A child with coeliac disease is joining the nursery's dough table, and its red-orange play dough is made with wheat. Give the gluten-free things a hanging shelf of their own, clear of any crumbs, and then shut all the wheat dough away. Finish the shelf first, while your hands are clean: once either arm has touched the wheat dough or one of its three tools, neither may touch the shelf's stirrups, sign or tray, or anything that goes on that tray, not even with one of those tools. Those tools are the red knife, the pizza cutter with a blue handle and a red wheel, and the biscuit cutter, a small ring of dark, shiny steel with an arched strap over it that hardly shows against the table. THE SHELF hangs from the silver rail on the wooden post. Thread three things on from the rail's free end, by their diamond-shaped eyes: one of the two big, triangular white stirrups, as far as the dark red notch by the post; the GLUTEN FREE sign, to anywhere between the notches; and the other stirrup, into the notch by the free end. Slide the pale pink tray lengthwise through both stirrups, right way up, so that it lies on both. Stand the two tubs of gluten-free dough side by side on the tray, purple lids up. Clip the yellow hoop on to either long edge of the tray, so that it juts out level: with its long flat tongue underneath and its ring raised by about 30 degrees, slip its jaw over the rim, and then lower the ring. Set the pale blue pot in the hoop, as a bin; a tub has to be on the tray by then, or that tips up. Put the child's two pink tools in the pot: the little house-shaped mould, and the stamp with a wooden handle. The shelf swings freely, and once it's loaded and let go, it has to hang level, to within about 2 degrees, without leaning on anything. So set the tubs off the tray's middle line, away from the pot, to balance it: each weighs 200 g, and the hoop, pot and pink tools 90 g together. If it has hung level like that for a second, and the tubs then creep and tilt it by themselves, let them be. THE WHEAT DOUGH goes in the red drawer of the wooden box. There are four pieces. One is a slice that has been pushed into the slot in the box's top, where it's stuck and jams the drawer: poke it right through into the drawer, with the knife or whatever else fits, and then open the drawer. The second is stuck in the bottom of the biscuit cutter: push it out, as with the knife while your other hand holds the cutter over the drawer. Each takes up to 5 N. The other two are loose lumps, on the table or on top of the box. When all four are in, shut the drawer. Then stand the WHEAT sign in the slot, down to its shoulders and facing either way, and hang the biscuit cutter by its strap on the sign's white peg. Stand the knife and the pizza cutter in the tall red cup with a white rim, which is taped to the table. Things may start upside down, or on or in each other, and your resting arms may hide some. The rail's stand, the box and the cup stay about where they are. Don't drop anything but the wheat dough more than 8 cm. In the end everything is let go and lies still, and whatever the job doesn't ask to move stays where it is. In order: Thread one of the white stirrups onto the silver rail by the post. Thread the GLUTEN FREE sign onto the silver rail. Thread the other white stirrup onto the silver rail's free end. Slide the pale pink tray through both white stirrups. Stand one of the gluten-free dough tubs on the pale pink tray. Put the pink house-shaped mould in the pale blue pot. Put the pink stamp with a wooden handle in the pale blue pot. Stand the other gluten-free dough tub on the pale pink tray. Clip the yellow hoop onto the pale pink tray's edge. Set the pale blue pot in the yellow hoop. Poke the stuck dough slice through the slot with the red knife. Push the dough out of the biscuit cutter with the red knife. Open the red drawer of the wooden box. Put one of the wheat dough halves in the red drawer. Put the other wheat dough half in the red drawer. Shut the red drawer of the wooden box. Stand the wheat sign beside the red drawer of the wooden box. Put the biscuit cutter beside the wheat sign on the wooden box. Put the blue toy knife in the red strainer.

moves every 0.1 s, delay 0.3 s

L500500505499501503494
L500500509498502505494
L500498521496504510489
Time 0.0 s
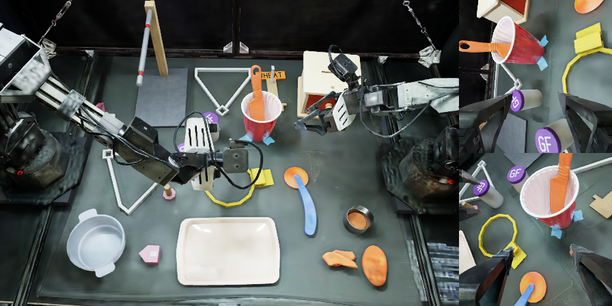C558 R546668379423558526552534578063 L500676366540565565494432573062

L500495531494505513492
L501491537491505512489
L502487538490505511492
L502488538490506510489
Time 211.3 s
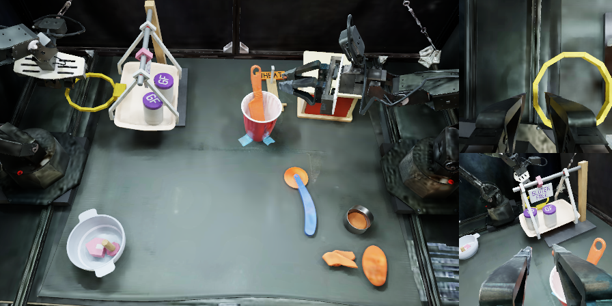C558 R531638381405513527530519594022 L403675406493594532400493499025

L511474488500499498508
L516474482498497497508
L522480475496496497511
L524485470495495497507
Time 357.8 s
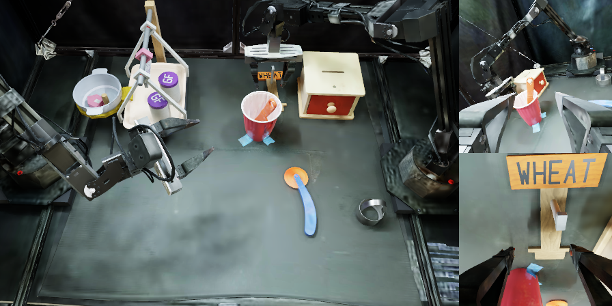C558 R533696426499599483600501504062 L494647352587503549454466582054

R504520494497499498500
R503518495
R504517495
R504517495
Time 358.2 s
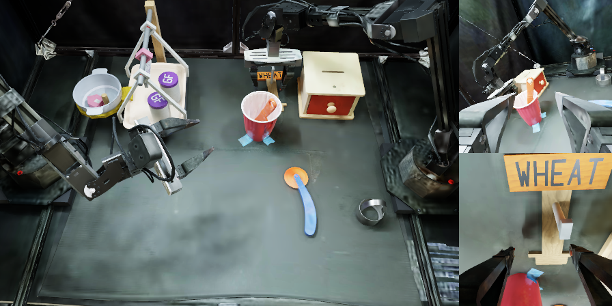C558 R533698426499598482600502504062 L494647352587503549454466582054

R504515495
R505513496
R504512496
R504512496
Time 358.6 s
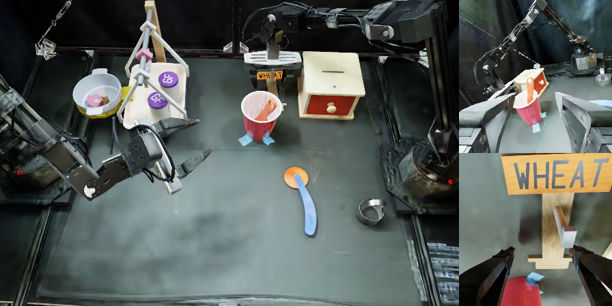C558 R533700426499598482600502504062 L494647352587503549454466582054

R504512496
R503509497
R502505498
R501502499
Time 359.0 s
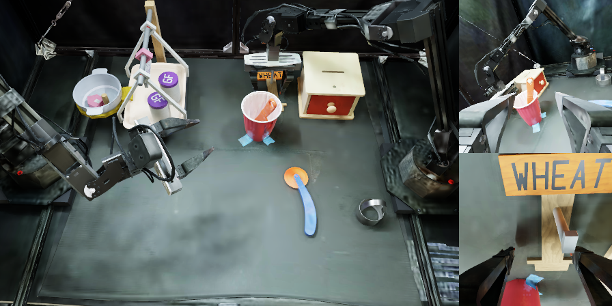C558 R534702425500598481600501504062 L494647352587503549454466582054

hold
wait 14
R500501499500500500460
R500501500500501500460
R499500501501501501460
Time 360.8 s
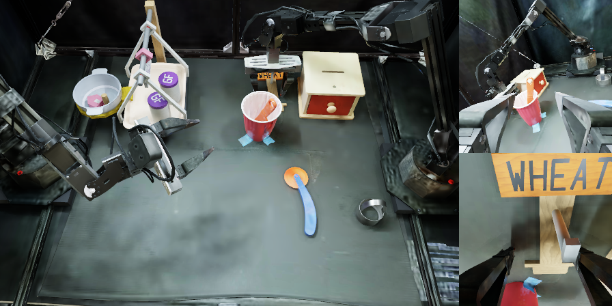C558 R534703425501598480600500505055 L494647352587503549454466582054

R498500500501500501471
R498500501501500501473
R498500501501500501473
R497500501501501501474
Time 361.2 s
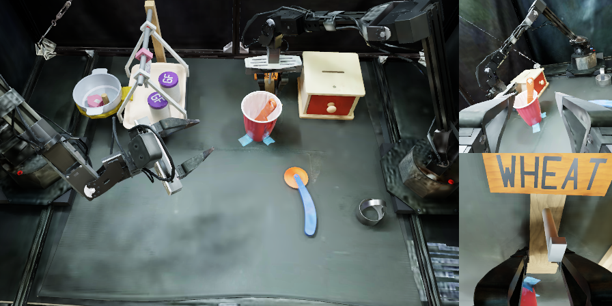C558 R534703424502598480600499505028 L494647352587503549454466582054

R498500501
R497500501
R498500501
R498500501
R498500501
R497500501
R498500501
R498500501
R498500501
R498500501
R498500501
R498500501
R498500501
R497497501
R497495501
R496486500
R495478500
R494473502
R491469505503500503490
R492473507503500504490
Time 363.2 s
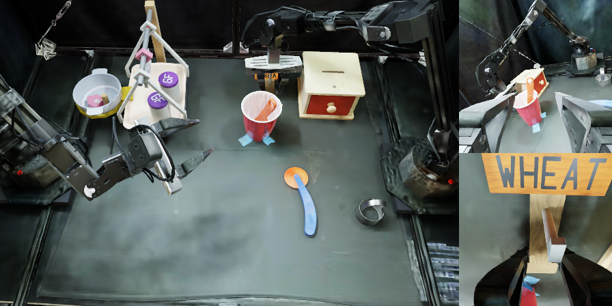C558 R535702423503598478600498504028 L494647352587503549454466582054

R492477508504501504490
R493481507504501504490
R493481508504501504490
R493482508504501504490
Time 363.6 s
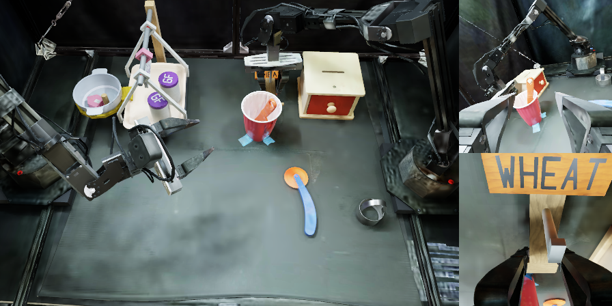C558 R535699422504597477600497505028 L494647352587503549454466582054

R493483508504501504490
R495486506503500503490
R497492504
R499496503
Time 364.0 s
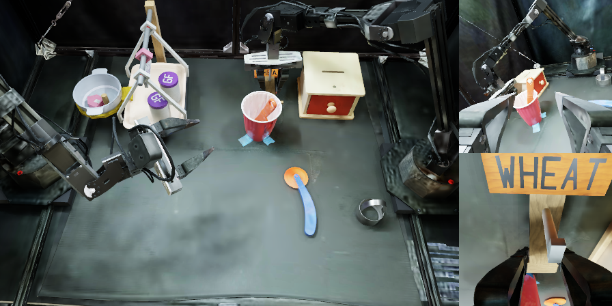C558 R533696423502598479600499504028 L494647352587503549454466582054

R499498501
hold
hold
hold
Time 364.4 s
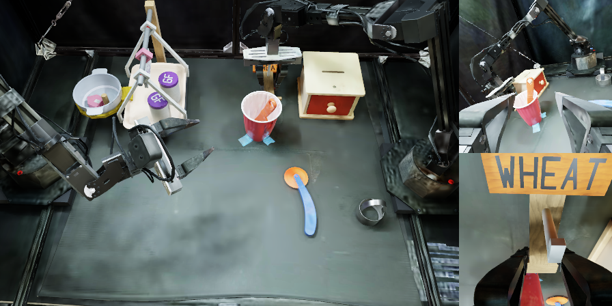C558 R533695424501598481600500505028 L494647352587503549454466582054

hold
R501495500502501499490
R502490500505501498490
R504480500512502497490
R506472498516503495490
R509469497519503494490
R511469498521502494490
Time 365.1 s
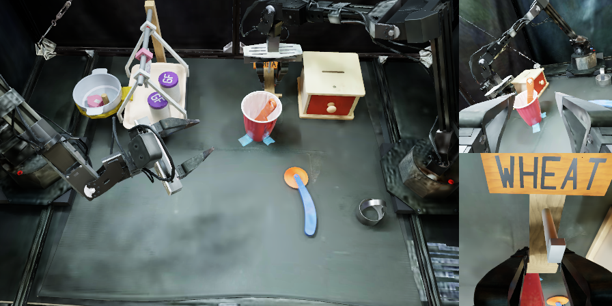C558 R533689426503600491600498501028 L494647352587503549454466582054

R513471499521502495490
R514473499521502496490
R516474500522503496490
R517476500522503496490
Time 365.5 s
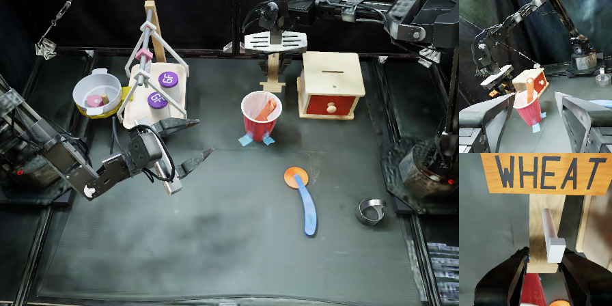C558 R535677426507599513600493497028 L494647352587503549454466582054

R519479499522502496490
R521481499522501495490
R524485499522501495490
R525487499522501495490
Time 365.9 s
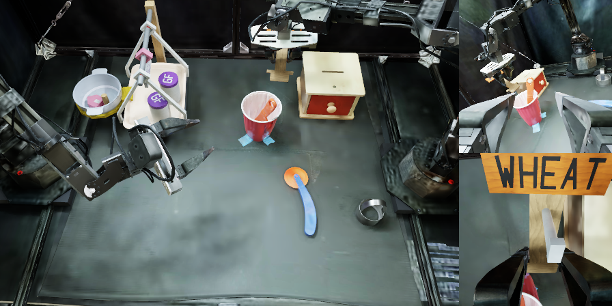C558 R540665426510591539599493490028 L494647352587503549454466582054

R528491499522500494490
R530494499522500494490
R532498499523499494490
R534501499523499493490
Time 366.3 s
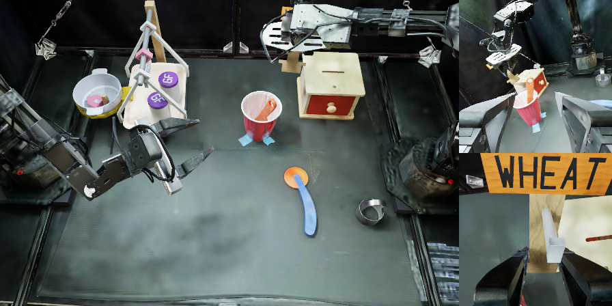C558 R548657425514577563599495485028 L494647352587503549454466582054

R535505499523497492490
R534507499522497492490
R523508500514497493490
R520510500513496493490
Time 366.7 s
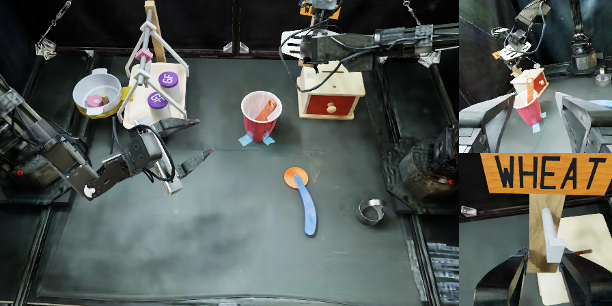C558 R559654425516556582599497483028 L494647352587503549454466582054

R520513501513496494490
R520513500513496494490
R515512500509497494490
R512512499507496494490
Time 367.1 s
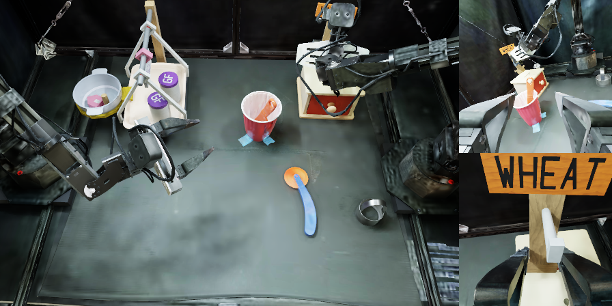C558 R566654425514539591599498486028 L494647352587503549454466582054

R510513499506496494490
R510513499506496495490
R509514499506496495490
R510514499506496495490
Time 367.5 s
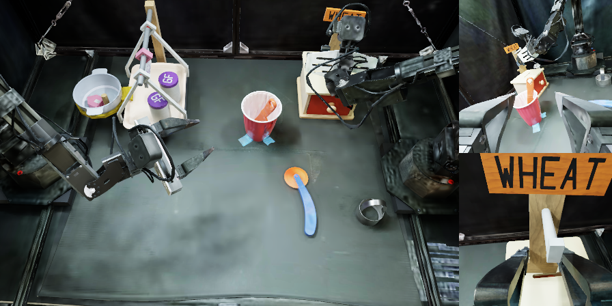C558 R570655425511530595599499489028 L494647352587503549454466582054

R507513499504497494490
R506512499503497494490
R506513499503497494490
R505512499502498494490
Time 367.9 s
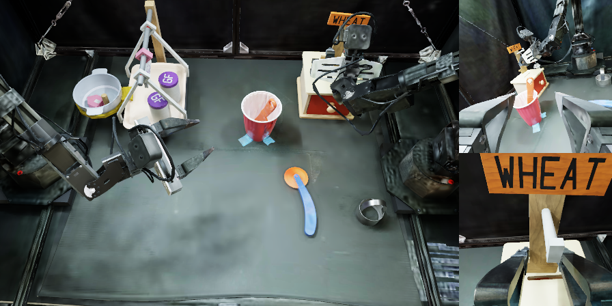C558 R572656425507524597600500493028 L494647352587503549454466582054

R504512499501499494490
R503512499501500494490
R503512499500500494490
R503511499500499494490
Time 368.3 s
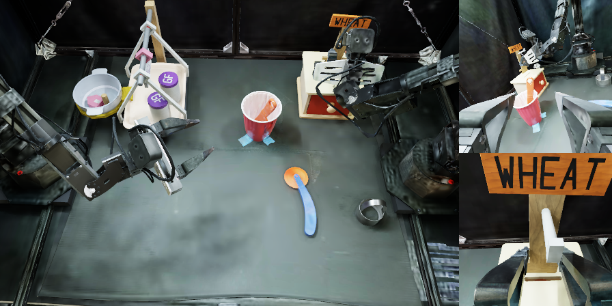C558 R573657425505521598600500494028 L494647352587503549454466582054

R503511499500499494490
R503509499500500495490
R501505500
R501502500
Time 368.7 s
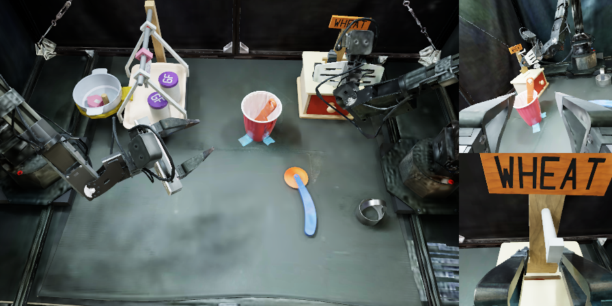C558 R573658425506521598600497495028 L494647352587503549454466582054

hold
hold
hold
hold
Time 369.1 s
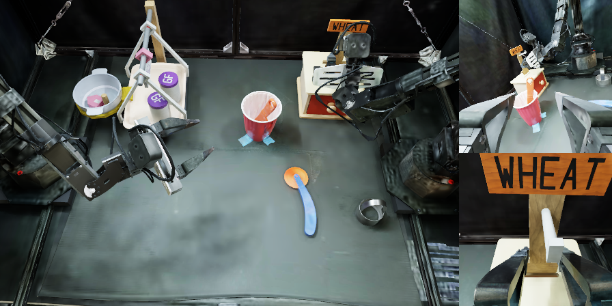C558 R574659424506521598600495495028 L494647352587503549454466582054

R500502500
R500503500
R500505500
R500507500
R499505500
R500505500
R500507500
R500506500
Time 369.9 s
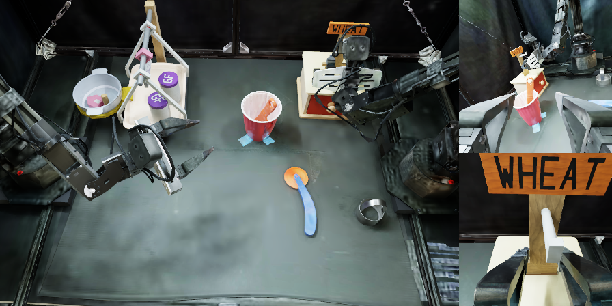C558 R574662424506521598600495495028 L494647352587503549454466582054

R500504500
R500503500
R500503500
hold
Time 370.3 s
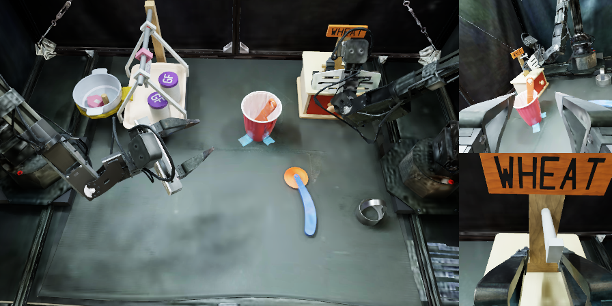C558 R574663424506521598600495495028 L494647352587503549454466582054

hold
hold
hold
R500502500
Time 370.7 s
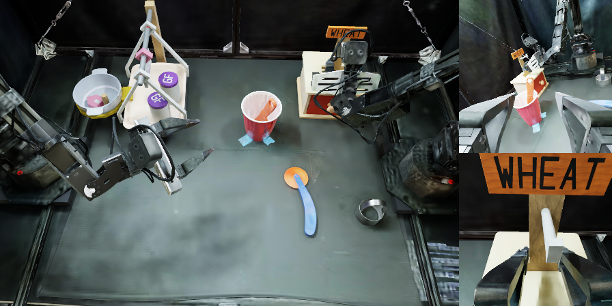C558 R574664424506521598600495495028 L494647352587503549454466582054

R500504500
R500506500
R500508500
R501508500
R500508499
R501507499
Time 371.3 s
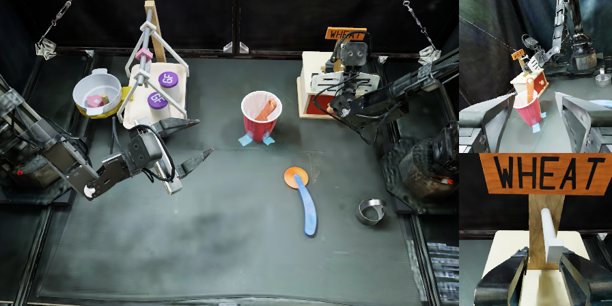C558 R573665424506521598600495495028 L494647352587503549454466582054

R500504500
R500503500
R501503500
R501503500
